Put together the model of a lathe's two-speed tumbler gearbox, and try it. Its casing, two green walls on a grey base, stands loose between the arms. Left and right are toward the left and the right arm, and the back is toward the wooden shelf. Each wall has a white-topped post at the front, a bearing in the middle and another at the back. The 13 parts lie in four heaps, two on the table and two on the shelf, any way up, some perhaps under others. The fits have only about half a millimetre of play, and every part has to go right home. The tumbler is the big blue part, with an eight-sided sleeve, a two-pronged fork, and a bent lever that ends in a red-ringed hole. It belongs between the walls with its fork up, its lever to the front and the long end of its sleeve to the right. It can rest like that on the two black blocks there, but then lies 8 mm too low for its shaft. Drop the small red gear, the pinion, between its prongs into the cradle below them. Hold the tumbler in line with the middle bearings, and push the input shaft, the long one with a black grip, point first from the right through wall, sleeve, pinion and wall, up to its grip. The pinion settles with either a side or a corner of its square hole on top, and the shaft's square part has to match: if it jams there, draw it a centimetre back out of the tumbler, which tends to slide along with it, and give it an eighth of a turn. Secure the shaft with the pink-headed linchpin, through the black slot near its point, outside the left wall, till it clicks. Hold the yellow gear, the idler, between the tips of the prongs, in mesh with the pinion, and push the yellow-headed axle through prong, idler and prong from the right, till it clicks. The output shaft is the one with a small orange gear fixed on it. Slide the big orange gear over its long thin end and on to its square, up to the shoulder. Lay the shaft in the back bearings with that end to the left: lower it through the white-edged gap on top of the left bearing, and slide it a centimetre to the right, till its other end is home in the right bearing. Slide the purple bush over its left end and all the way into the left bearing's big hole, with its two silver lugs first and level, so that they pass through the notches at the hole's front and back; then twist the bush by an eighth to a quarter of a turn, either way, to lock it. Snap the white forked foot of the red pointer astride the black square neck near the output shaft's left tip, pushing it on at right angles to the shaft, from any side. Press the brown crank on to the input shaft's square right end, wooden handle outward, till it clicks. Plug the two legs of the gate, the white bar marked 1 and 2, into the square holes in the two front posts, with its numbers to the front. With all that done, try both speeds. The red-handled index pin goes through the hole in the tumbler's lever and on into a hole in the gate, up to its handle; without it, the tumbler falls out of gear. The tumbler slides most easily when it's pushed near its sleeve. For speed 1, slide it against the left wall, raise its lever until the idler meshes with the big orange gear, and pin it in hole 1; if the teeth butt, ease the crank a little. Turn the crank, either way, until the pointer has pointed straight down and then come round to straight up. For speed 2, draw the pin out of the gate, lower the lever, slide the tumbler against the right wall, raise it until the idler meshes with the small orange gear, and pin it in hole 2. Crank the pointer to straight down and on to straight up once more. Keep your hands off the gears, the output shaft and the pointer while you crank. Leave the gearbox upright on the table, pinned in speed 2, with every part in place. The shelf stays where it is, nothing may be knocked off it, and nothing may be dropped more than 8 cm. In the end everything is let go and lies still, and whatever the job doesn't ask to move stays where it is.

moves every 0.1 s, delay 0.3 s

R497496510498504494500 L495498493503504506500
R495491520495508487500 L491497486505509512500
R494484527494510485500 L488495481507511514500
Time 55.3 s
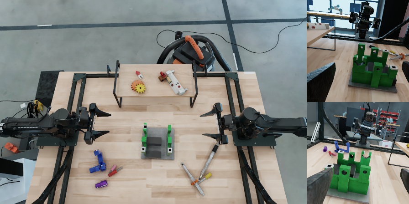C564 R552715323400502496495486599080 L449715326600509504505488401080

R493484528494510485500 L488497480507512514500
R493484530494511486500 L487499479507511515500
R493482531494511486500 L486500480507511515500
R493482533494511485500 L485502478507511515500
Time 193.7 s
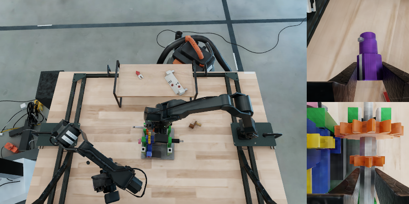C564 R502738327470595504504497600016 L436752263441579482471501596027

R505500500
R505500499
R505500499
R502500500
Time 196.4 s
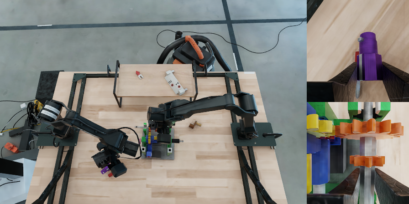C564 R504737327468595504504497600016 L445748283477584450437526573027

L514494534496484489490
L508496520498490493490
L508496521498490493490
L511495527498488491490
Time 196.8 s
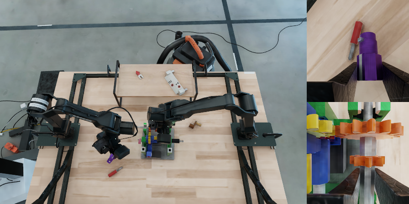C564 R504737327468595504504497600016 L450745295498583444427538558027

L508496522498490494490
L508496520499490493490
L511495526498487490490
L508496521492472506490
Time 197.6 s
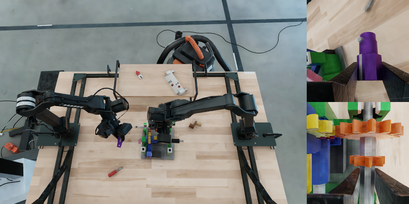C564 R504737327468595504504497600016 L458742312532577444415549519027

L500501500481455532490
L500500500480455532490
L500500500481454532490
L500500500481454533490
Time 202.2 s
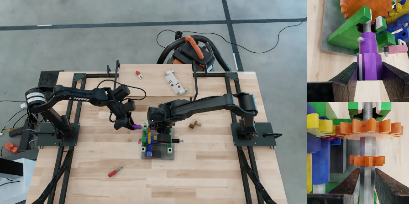C564 R504738327469595504504497600016 L474739326559560446497434425027

hold
hold
hold
hold
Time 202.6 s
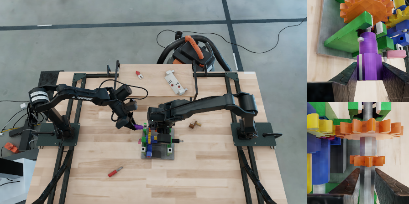C564 R504738327469595504504497600016 L476739326559557443498431428027

L502500500
L504500500
L505500500
L504500500
L504500500
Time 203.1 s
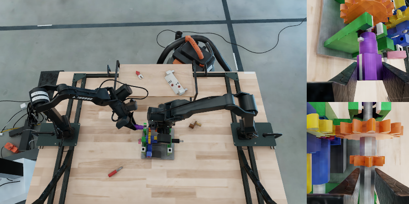C564 R504738327469595504504497600016 L476739326559557443497431428027

L504499500
L505499500
L504500501
L504500500
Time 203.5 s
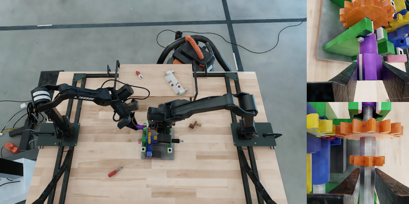C564 R504738327469595504504497600016 L478739326559557443497431428027

L505499500
L505499499
L505499501
L504499500
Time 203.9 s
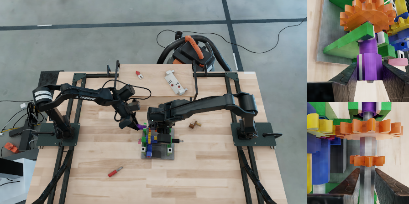C564 R504738327469595504504497600016 L479739326559557443498431428027

L505499500
L505499500
L504499500
L505499500
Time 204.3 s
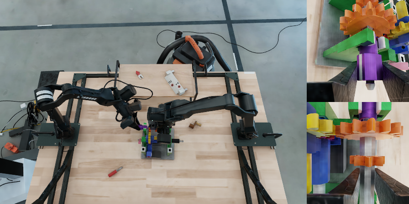C564 R504738327469595504504497600016 L481739326559557443498431428027

L506499500
L506499500
L500500500
L500500500
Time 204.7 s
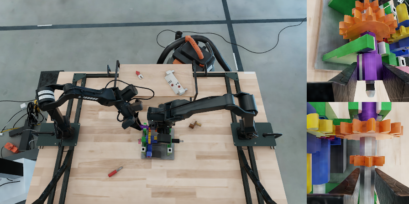C564 R504738327469595504504497600016 L483739326559557443498431428027

hold
hold
hold
L500500501507499500490
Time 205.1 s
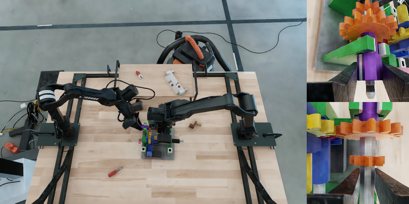C564 R505738327469595504504497600016 L483739326559557443498431428027

L501501501515499500490
L501500501519499499490
L500500501520500499490
L500501501519500499490
L500501501519500499490
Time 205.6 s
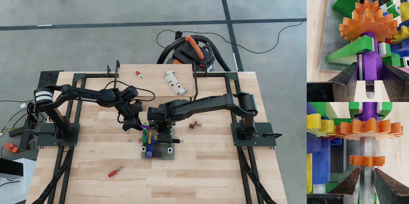C564 R505738327469595504504497600016 L483739326559565453498443418027

L500500501519499499490
L500500501520499500490
L500501501519499500490
L501500502519499499490
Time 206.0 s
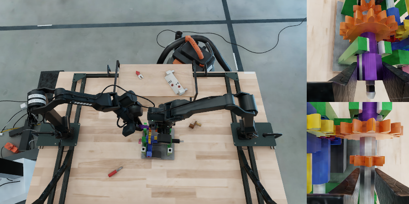C564 R505738327469595504504497600016 L483740327560574469497464407027

L500500501519500499490
L500501502520500499490
L500501501519499499490
L500500501519499500490
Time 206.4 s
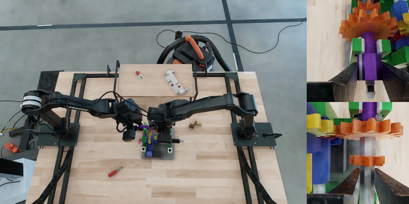C564 R505738327469595504504497600016 L483740328560579490497490401027

L499500502519499500490
L500500501519500499490
L500500501512500499490
L500500501504500500490
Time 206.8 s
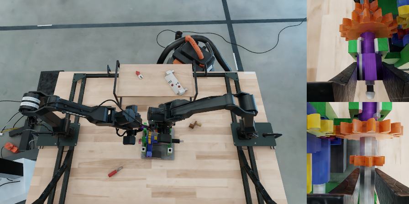C564 R505738327469595504504497600016 L483740328561578512497517402027

hold
hold
hold
hold
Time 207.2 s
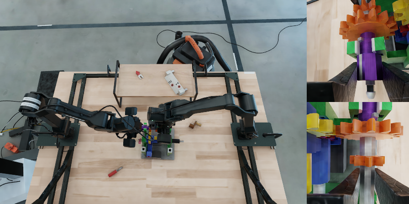C564 R505738327469595504504497600016 L483740329562575522496531405027

R499500500500500500514 L500500501500499500514
R499501500500500500513 L500500501500499500513
R500500500500500500511 L500500501500500500510
hold
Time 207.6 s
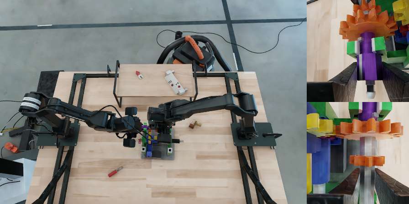C564 R505738327469595504504497600017 L483740329562575522496531405028

R503491499 L493492497
R506480499 L486484495
R509471510500505500500 L484475508497496503500
R510469521499511501500 L486470523495492505500
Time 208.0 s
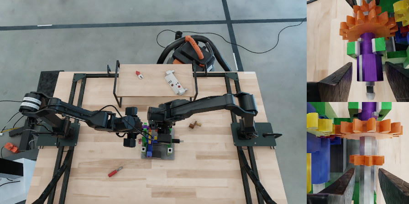C564 R505737327469595504504497600028 L483739329562575522496530405039

R509475528498514501540 L492473532494490506539
R506481528499513501540 L496480532494491505539
R505485528499512501528 L499483533494492505526
R503490517499507501509 L499490521497495503507
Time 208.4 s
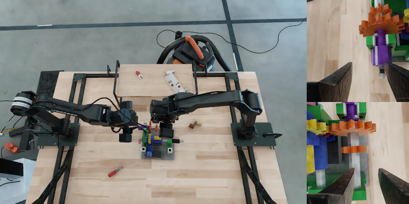C564 R509725334469595507516498599040 L478728335556580523503526403051

R504491519499508501500 L499491521497495503500
R505489525499510501500 L498490527496494504500
R506487533499513501500 L498486536495492505500
R504492519499508501500 L498492521497496503500
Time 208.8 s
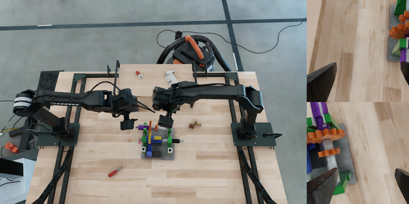C564 R510721342470595509527499596068 L478723345550584523511520403077

R504493520499507501500 L499493521496496503500
R505491526499509501500 L499491528495494504500
R507488534499513501500 L499487536495492505500
R504493520499508500500 L498493521497495503500
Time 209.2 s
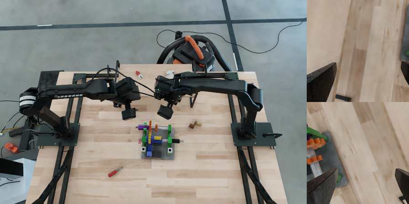C564 R512717352470595512540501592068 L477719355544587522518515403077

R503494521499508500500 L498494521497495503500
R505493527499510501500 L499494528496494504500
R507491535499513501500 L498491537495492505500
R504495521499508501500 L498495522497495503500
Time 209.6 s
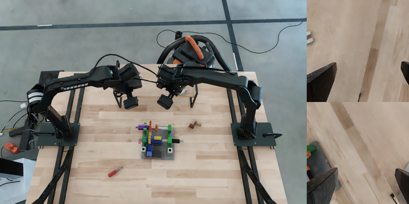C564 R514714362471595515552502586068 L477716366537591520525511404077

R503496520499507501500 L499496521496495503500
R505496526498510501500 L499496529495493504500
R507493534498513501500 L498494538494491505500
R507495532498513501500 L498496537494490506500
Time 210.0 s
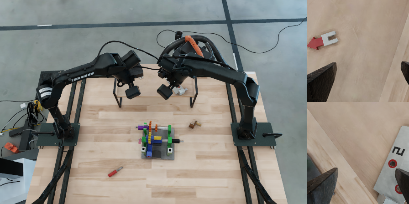C564 R516712372472594518562504578068 L477714377531593518533507406077

R506497529499512501500 L498499532494491506500
R505497525499511501500 L498500526495492505500
R503498517499508501500 L499500519496494503500
R502500515499507501500 L499499509498497501500
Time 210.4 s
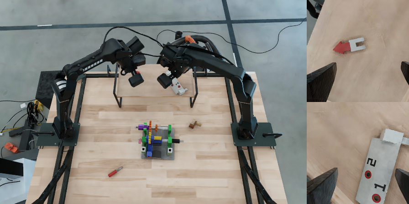C564 R520710385475595520575506565068 L476713391521597513545503411077

R502500514500506500500 L499500502
R502500513500506500500
R502500510499505500500
R501501508499504501500
